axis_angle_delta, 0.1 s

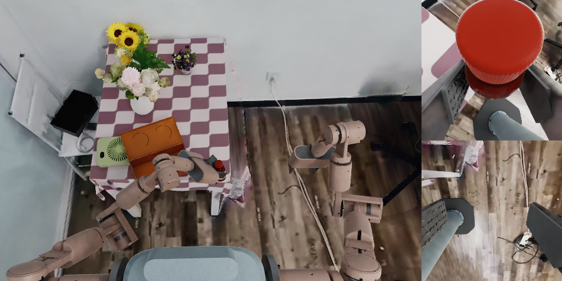R 427 -414 130, 2 -1 -100, -2 -100 1, 82. L 437 -86 107, 17 -61 -78, -79 -56 27, 45. Camera 6 -26 1285, 43 -2 -90, -2 -100 1

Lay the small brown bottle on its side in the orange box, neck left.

left position: 0.6 2.2 1.6; rotation: -0.11 0.60 0.79 20.9; gripper: 4.1
